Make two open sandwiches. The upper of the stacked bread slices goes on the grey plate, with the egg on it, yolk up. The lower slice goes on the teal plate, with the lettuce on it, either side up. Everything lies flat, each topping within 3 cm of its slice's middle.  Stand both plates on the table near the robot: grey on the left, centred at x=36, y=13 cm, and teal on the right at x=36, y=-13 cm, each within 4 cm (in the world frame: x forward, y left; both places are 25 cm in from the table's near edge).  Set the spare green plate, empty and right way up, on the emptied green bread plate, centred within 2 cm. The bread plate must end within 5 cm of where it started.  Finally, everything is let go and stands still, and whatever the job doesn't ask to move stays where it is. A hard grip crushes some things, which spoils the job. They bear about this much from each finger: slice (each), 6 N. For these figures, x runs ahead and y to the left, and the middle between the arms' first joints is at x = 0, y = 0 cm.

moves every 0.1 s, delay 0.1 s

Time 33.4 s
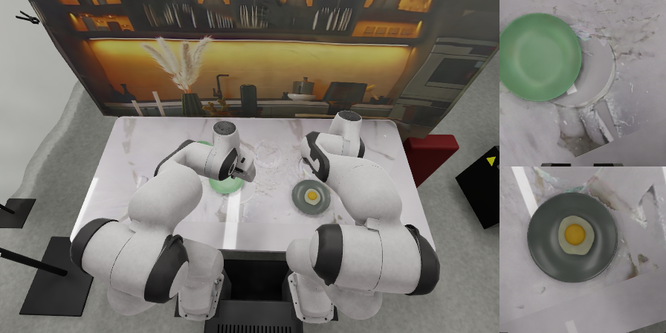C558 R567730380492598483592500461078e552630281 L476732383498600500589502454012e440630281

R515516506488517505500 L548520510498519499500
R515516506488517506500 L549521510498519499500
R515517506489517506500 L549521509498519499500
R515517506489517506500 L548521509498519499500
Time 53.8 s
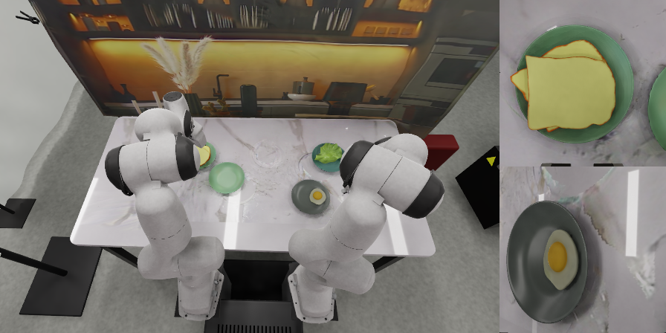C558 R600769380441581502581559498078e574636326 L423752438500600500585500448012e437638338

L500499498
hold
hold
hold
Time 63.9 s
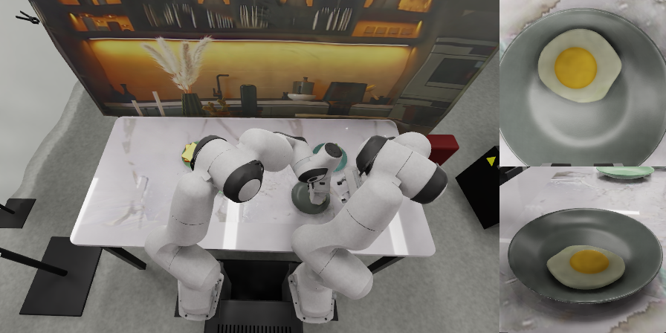C558 R594785390422562494493500600078e592653342 L558772388487599499499499400012e480652343

R484516501500498497500 L501538499501491497500
R489519500 L502536499501493498500
R493519500 L504533500501494498500
R495518500 L505528501501495498500
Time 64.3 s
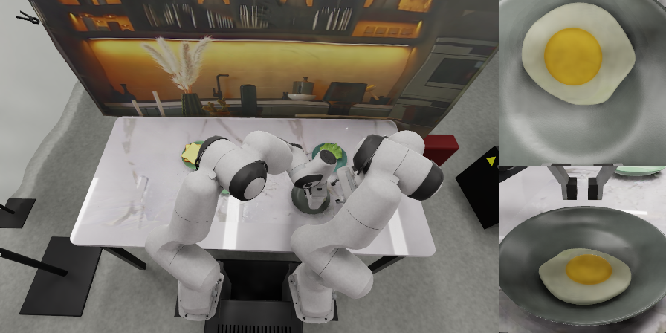C558 R589789391422563491489501599078e591654344 L556782387487599498509499400012e482656346

R493515500 L507526502501497498500
R491512501 L508524503
R491509501502501498500 L509521504
R490508501502501498500 L510520504
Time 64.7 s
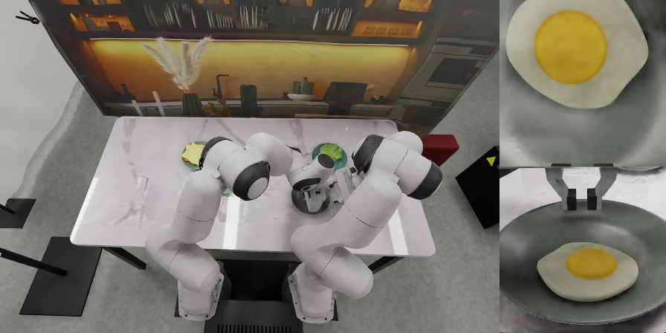C558 R587792391423563490489502599078e592656346 L555788386487599497512499401012e484658347

R489507501502501498500 L510519505
R491507501502501497500 L511516505
R491507500502501497500 L511515506
R491507500502502497500 L511514506
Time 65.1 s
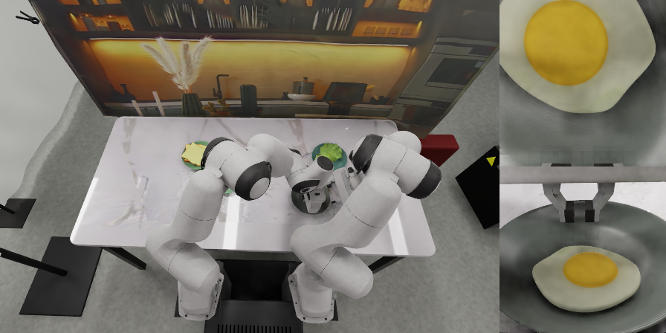C558 R585792391423562490489502599078e591656346 L555791386487599497512499401012e485660348

R493506500502502498500 L510514506
R495506500502502498500 L510515506
R497505500502501498500 L510514505
R498505500502501497500 L510512505
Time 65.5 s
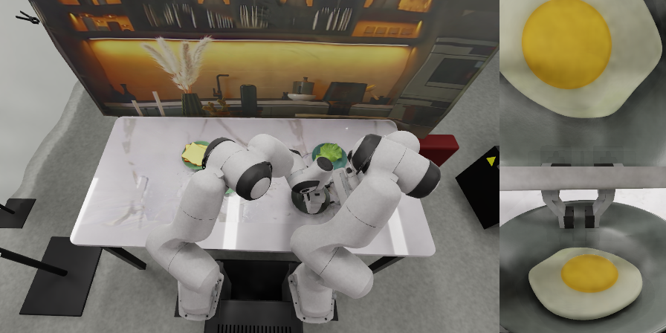C558 R584793391422562490489502599078e591656346 L555792386487599497512499401012e486661349

R498505500502501497500 L510511505
R498505500502501497500 L510510505
R497504500 L510509506
R498502500 L510509505
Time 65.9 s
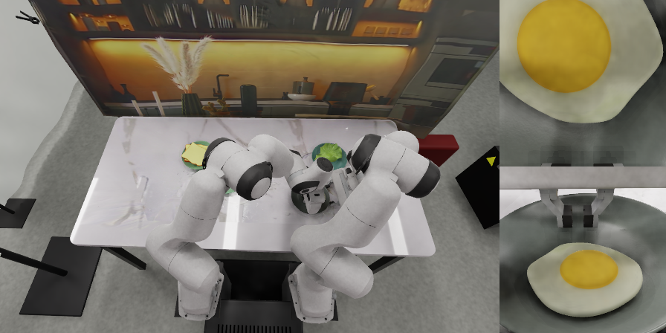C558 R583794391423564491490501599078e591656347 L556793386487599498512499401012e486661349

L509509504
L506507503
R503498499 L503504502
R500500500 L500500500
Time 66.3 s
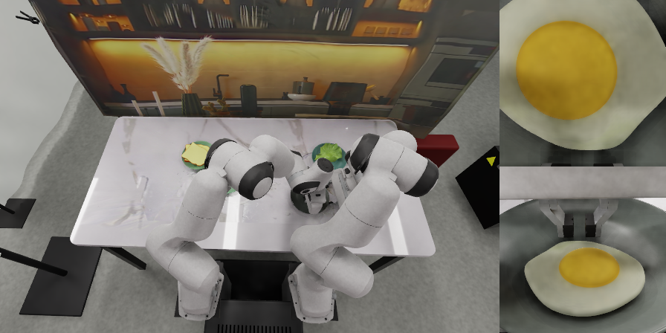C558 R582794391424565492490501599078e590656347 L558795387489599498512500401012e487663350

R500500500 L500500500
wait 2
R499499499 L501500500
R498498499 L502501500500500498500
R499498499 L503501500
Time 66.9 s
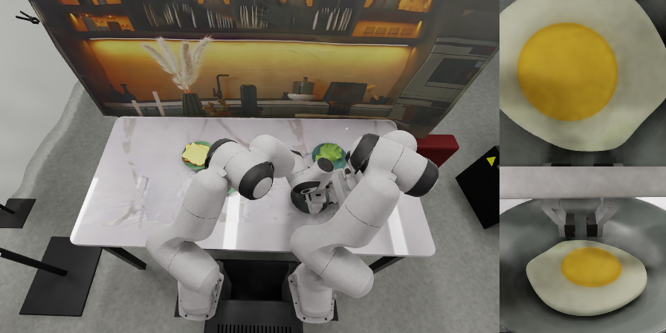C558 R583794391424565492490500600078e590656347 L558795387489599498512500401012e487663350

R499498499 L504501500500500497500
L503501500500500497500
L503501500500500496500
L505502500500500496500
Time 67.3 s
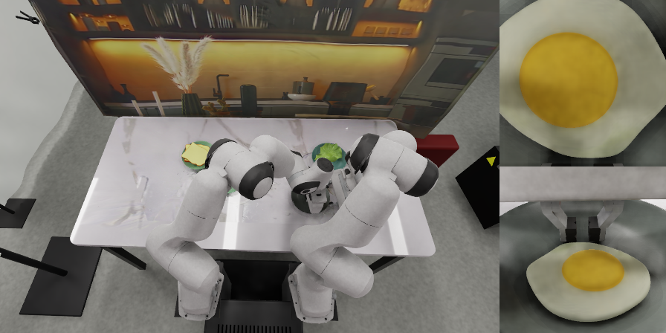C558 R582795391424565492490501600078e590656347 L560795388492600499512500401012e487664350

L507502500500500496500
R499498499 L509502501500500496500
R498499499 L512502501500500496500
R498499499 L514502501500500496500
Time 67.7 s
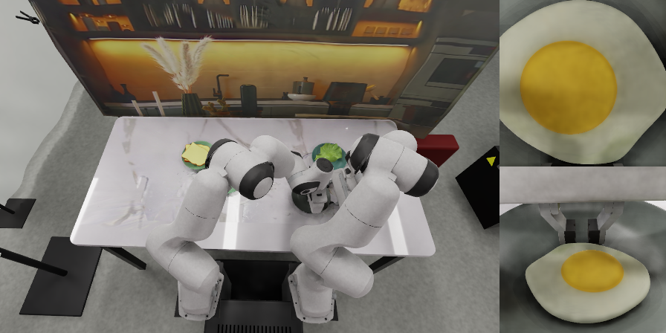C558 R583794391425565493490500600078e590656347 L561795388495600500512500401012e487664350

R497499498 L517502501499500496500
R497499499 L519502501499500496500
R498499499 L519502501499500496500
R498499500 L516502500499500497500
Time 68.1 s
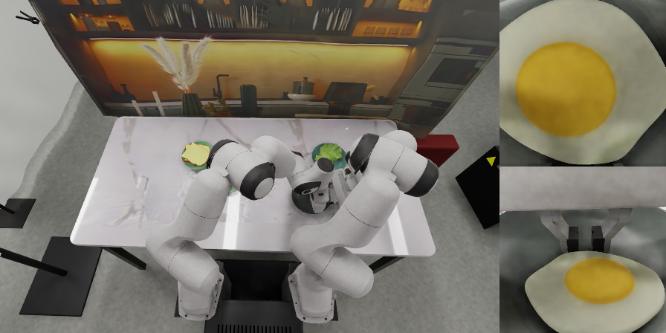C558 R583794391425565492490500600078e590655347 L564795389497600501512501401012e488665351

R498499500 L515502499
R498499500 L515502499
R498499500 L516502499
L516502498
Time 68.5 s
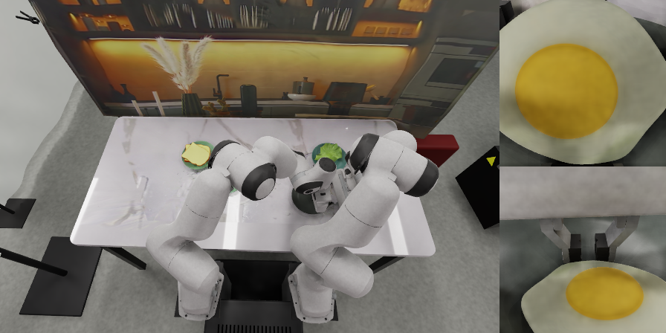C558 R583794390425565492490501600078e590655347 L567795389499600501511502401012e489666351

L516502498
L514502498
L511502497
L508502497
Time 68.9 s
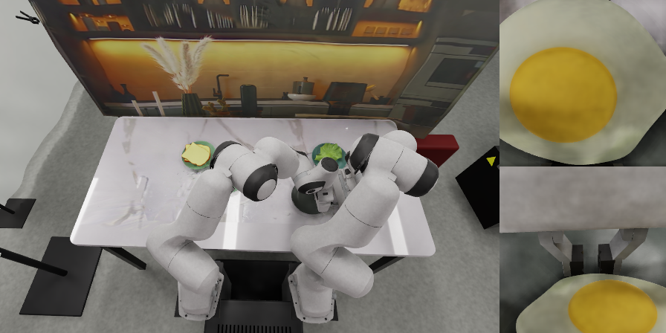C558 R582794390424565492490501600078e590655347 L570795390500600502511502401012e490667351

L507502496
L506502496
L506502496
L506502496
L506502496
L506502496
L506502496
L506502496
L506502496
L506502496
L506502496
L508502496
L510501496
L510501496497499500500
L509502496497499500500
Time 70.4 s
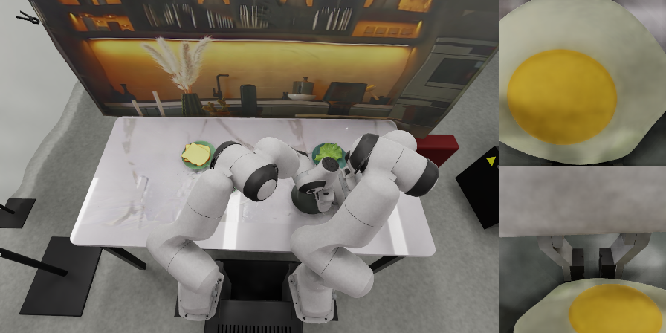C558 R582794390424565492490500599078e590655347 L571794390500600502511502401012e490668351

L508502495497499500500
L507502495497499500500
L507502495497499500500
L507502495497499500500
L507502495497499500500
L507502495497499500500
L507502495497499500500
L507502495497499500500
L507502495497499500500
L506502495497499500500
L506502495497499500500
R505498501 L501500497497499500500
R510496502 L496497499497499500500
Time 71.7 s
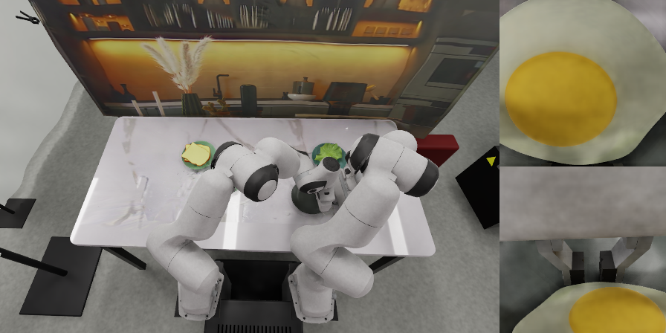C558 R582794390424564492490500600078e590655347 L571794390500600502511502401012e491668351

R516491503 L491488498497499500500
R523487503 L486480498497499500500
R530472504499502499500 L472468500497499500500
R535460503498504497500 L459456501
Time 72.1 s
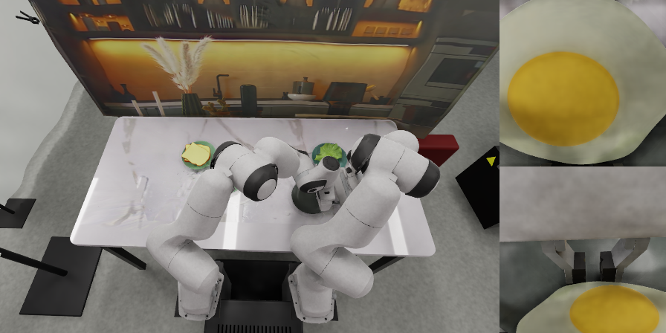C558 R584792391423564492489501599078e590655346 L571793391501600502512502401012e489667351

R530465501496508494500 L447459503498500499500
R522475499495511492500 L440466504
R514486496494512491500 L437476504498501498500
R507495493495509493500 L451484499498501497500
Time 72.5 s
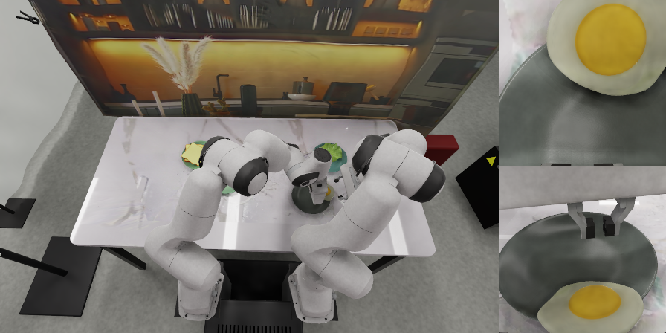C558 R592782393425566495497504600078e588650341 L561786396501600502514502401012e482661351

R506499492495511491500 L453488498498501496500
R507501494494512490500 L453489499499501496500
R507499495494514489500 L449488501499501496500
R506499496496512490500 L457487500499502497500
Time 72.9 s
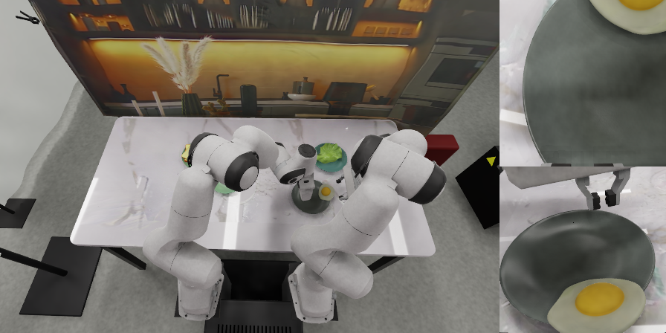C558 R592781391428570497506511599078e586647338 L549785400504600501515501401012e475656352

R506498497496512490500 L455486501499502497500
R507497496495513490500 L454486502499501496500
R508497496494515489500 L449486503500501496500
R507497496496512490500 L457487500500501497500
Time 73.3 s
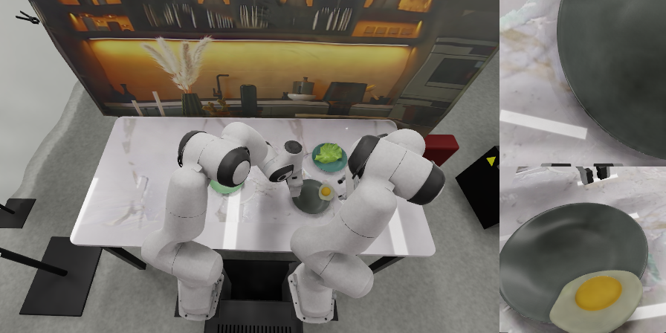C558 R593780391433574499517517597078e583644337 L538785404506600501515500401012e469654353

R507497496496513491500 L456488500500501497500
R507497496495514491500 L455488500500502496500
R508497496494515490500 L451487502500502496500
R507498496495512491500 L459488500500501497500
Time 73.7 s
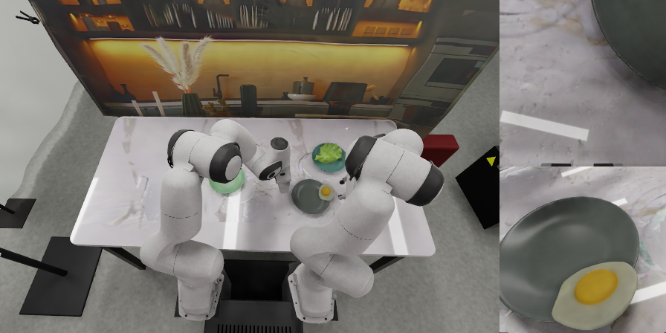C558 R593779390438578501529522593078e581642335 L527784408509600502515500401012e463652353

R506497496495512492500 L457488501500501497500
R507497496494513492500 L456488501500501497500
R508496495492515492500 L452488502500501496500
R508497496494512493500 L460489499500501497500
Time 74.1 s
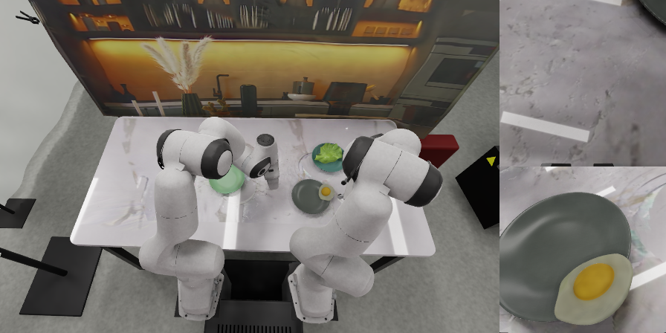C558 R594778390442581502541527587078e578641333 L516783412512599501516500401012e456650354

R508497495493511493500 L458489500501501497500
R509497495492512493500 L457490500501502497500
R509497494491513492500 L453489501501502496500
R509498495493510493500 L461490499501501497500
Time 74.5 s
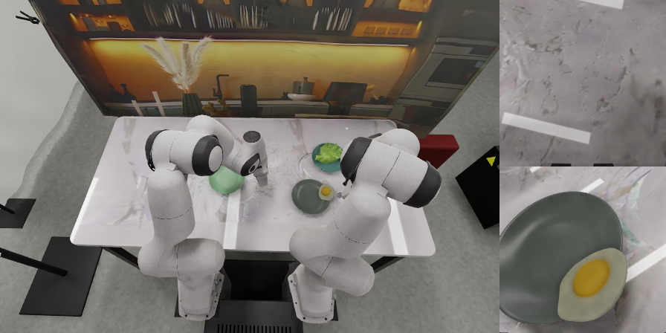C558 R594777389444583502551533580078e577639332 L505783416514599502516499401012e449649354

R508497495493510493500 L458490500501501497500
R509497494492512494500 L458490500501501497500
R509496494491513494500 L454490501501502497500
R509497494493510494500 L462491499
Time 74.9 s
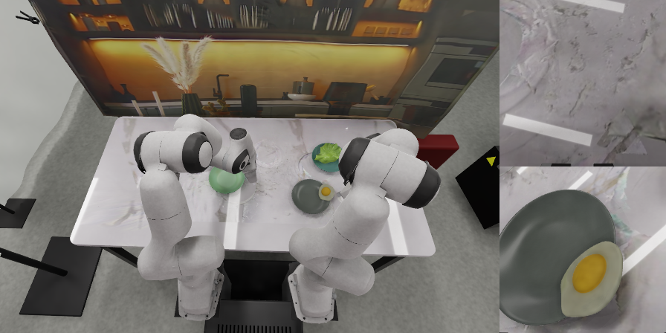C558 R595775388446584500560538570078e575639331 L493782421517598502517499401012e442649354

R509497495493510495500 L460491499501501498500
R508497495492511496500 L460491499500501497500
R508496494490513496500 L456491501500501497500
R507497494492510497500 L464493498500502497500
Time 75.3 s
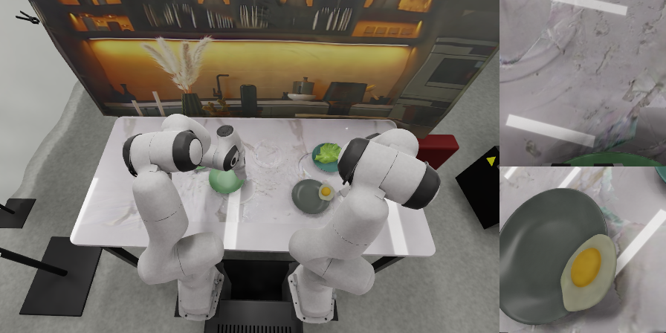C558 R596775388448585499568542560078e575638331 L482781425520598504518500402012e436649354

R507495495492510498500 L462494498499502497500
R506494495492511500500 L462495499499502497500
R507494495490513500500 L458496501499502497500
R507495496493510500500 L467497499498502497500
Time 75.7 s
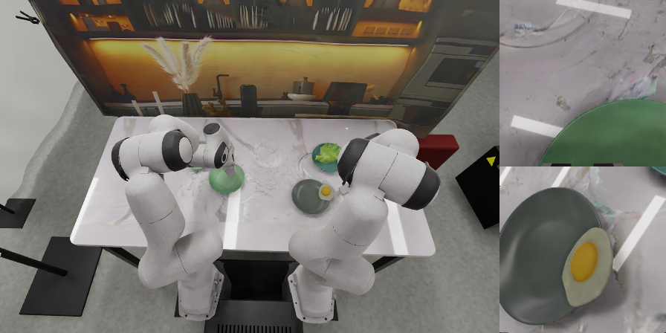C558 R596774387448585497574547548078e574638330 L470780428522597506518502402012e429649352

R508494497492510500500 L465497501498502497500
R508494498492511501500 L465497504498502496500
R509493499490512501500 L460496507498502496500
R509495500493509500500 L468497504498502496500
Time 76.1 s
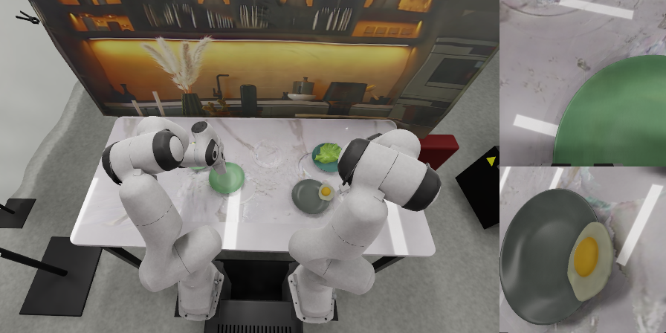C558 R596773385445584496577552535078e574637329 L459779432524597507519502402012e423649351

R509495501493509500500 L467497505498502496500
R508496500493509500500 L466497505498503495500
R508495500492509501500 L462496507498503495500
R509496500494507500500 L470496504498502495500
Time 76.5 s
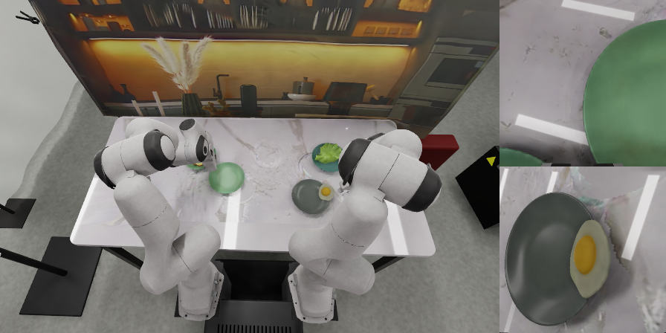C558 R596771385443582495579556524078e575637329 L448779435526596507519502402012e417651350

R509497501495506500500 L468496505498502495500
R509497501495506500500 L468496506498502495500
R508497501495507500500 L463496508499503494500
R509498501496505500500 L472496505499503495500
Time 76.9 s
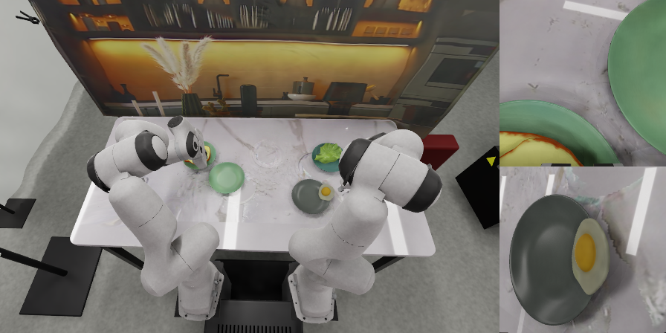C558 R597770384441581494579559515078e575637329 L437779439527596507520502402012e412653350

R508498501497504499500 L471496506499503494500
R508499502497503499500 L474496505499502494500
R508499502497503499500 L475496506499502494500
R508499502498502499500 L481496503499503495500
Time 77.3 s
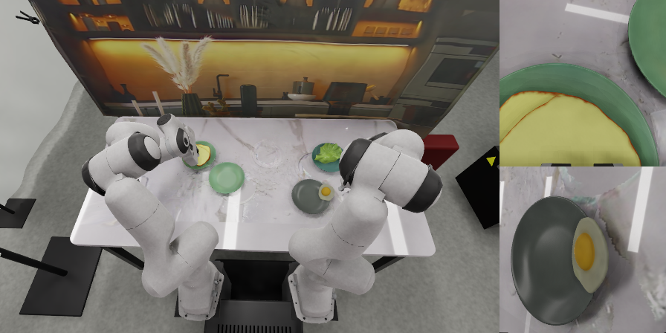C558 R597770384441580494580560510078e575637329 L426778443530595508520501402012e407656350

R508499502 L484496502499503495500
R508500501 L487496501499503496500
R508500501 L488495500499503496500
R507500502 L490495499499503496500
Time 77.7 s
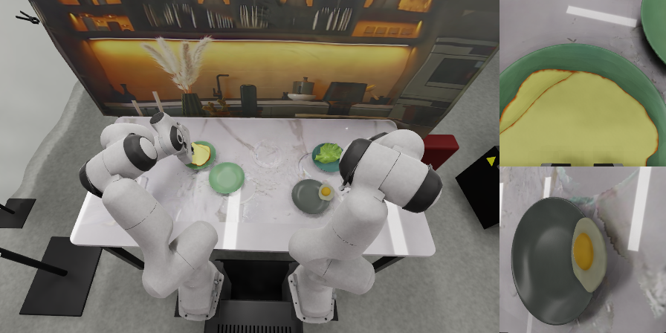C558 R598770384441580494580560508078e575637329 L420778446531595508521501402012e404658350

R504501502 L491495498499503496500
R502502501 L494496496499503496500
R501503500 L495496496499503496500
R500503500 L495496496499503496500
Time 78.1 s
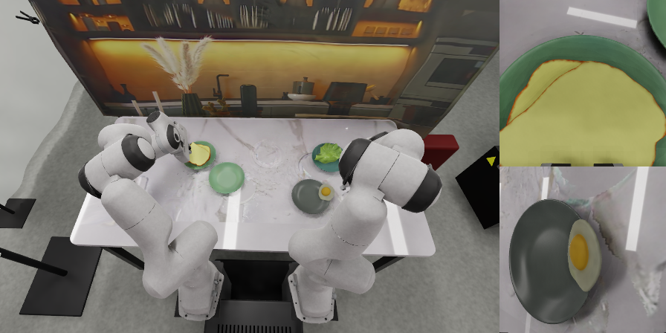C558 R599769384441581494580559508078e575637329 L417778447532594508520501402012e402659350

R500502500 L494495496499502496500
L494495496499502497500
L496495495499503497500
L499495494499503497500
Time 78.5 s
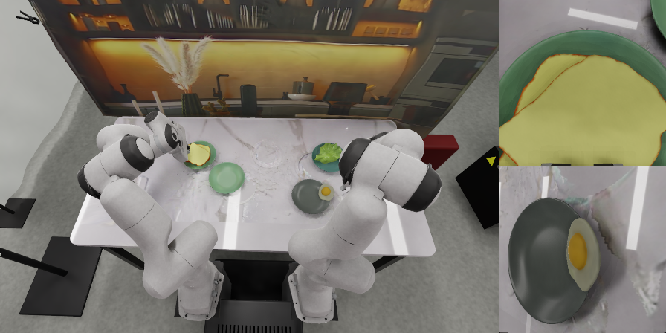C558 R599770384441581494580559508078e575638330 L415778448533594508521501402012e401660350

L500495493499503497500
L501495493499503497500
L501495493499503497500
L501495494499502498500
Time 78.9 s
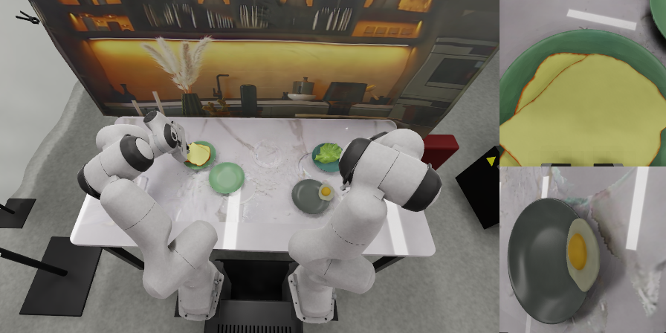C558 R599770384441581494580559508078e575638330 L415778448534594508520501402012e401660350

L501495495
L501496497
L501496497
L501497498
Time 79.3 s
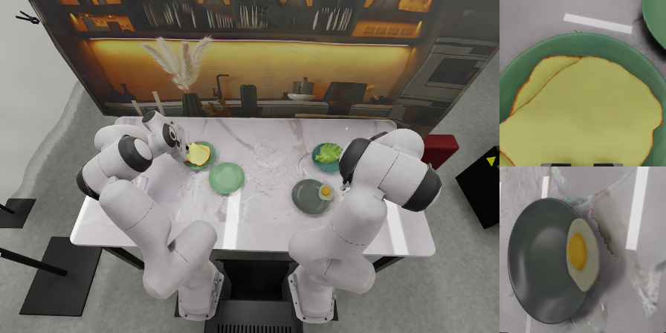C558 R599770384441581494580559508078e575638330 L415778447536593507519500402012e400660349

L500498498
L500499498
L500500497
L500501497
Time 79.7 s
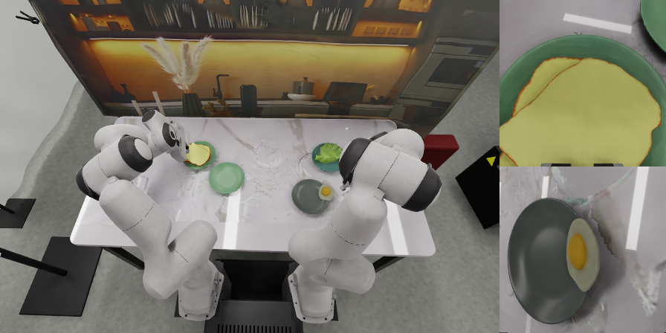C558 R599770384441581494580559508078e575638330 L415777447535593507518500402012e401660349

L500501498
hold
hold
hold
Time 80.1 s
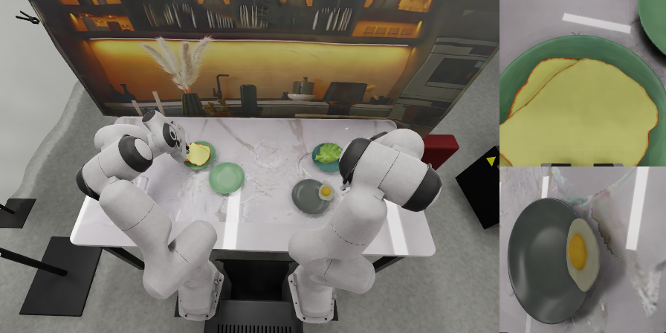C558 R599770384441581494580559508078e575638330 L415777446535593506518500402012e401659349

hold
R494504506499498504500 L511503502501500501505
R489509513499496508500 L523505505501500501505
R484515520498493511500 L536507508503500501500
R482521526498492513500 L546508512504500502500
R483523526499493513500 L546509513504499502500
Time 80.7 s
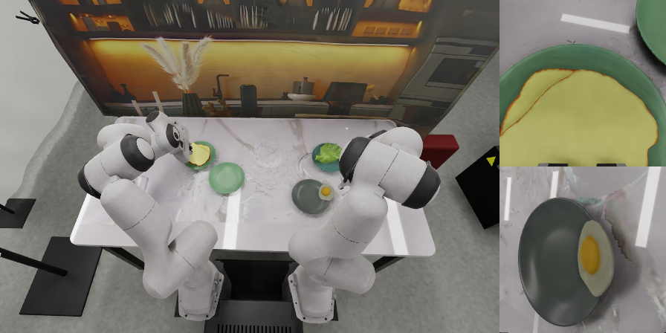C558 R596770386437577490576564510078e576640333 L421778446535593506517500401015e403659350

R484526525499494513500 L547510513504499502500
R484527523499494512500 L545511513504499503500
R488524519500496510500 L536511512504499503500
R488525514501498507500 L533514512504499503500
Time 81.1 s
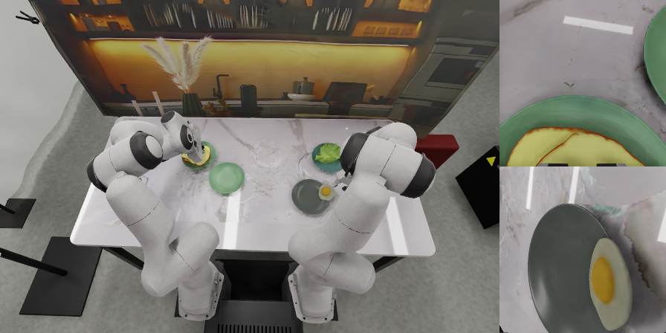C558 R590776392430569482568572513078e580646341 L435779448535593508516503401015e408659354

R489525509502499505500 L531515512504499503500
R491520506502500504500 L522514510503499502500
R490515504502501502500 L514520509503499502500
R488512504 L505525508503499502500
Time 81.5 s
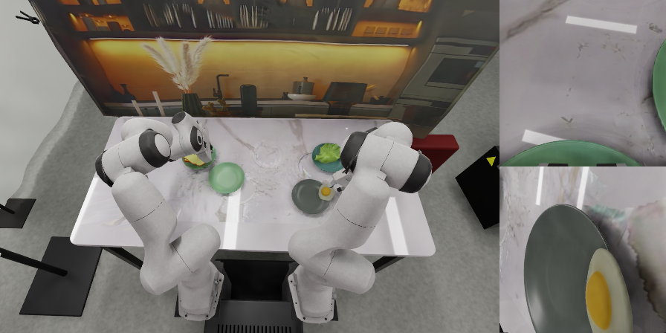C558 R587781393427565480564576514078e582650346 L444781450533594510516505401015e412660357

R490509504 L501524507
R488508503 L500524507
R486507500 L500522507
R488507499 L501517508
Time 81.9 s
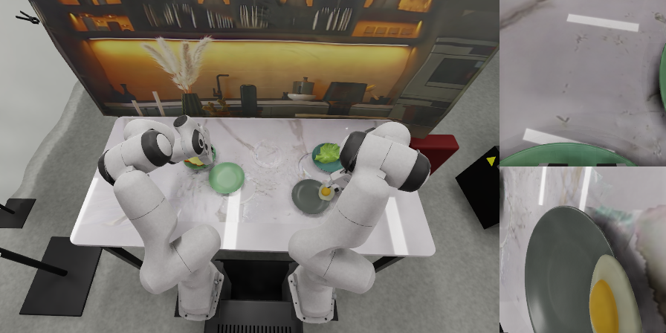C558 R584782394426564480563577514078e582651347 L444786449533594511517505402015e412662358

R488506498 L502515509
R489505498503501499500 L502513510
R489504498503502499500 L502512510
R491502498503502500500 L502511511
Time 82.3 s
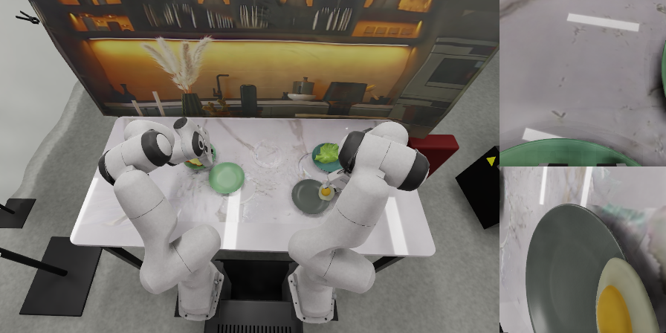C558 R581783393426564480562577514078e581651347 L444788449533594511517505402015e411663359

R492499499503502500500 L503510511
R495497499502502501500 L503510511
R495496499502502501500 L503509511
R495495499502502502500 L503509511
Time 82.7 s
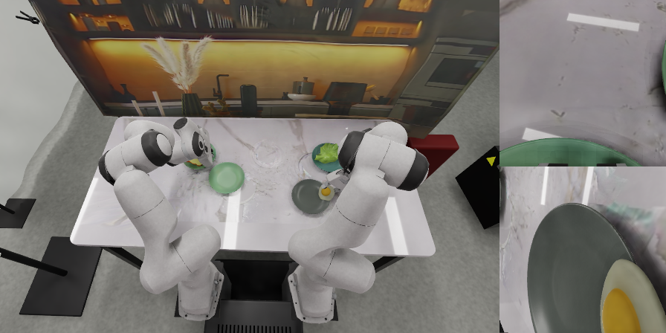C558 R580784393425563480562577514078e581651348 L444788449532594511517506402015e411664360

R495494499502502503500 L503509510
R496494499502502503500 L502507507
R497495499502502502500 L501504504
R497495500502502502500 L499501502
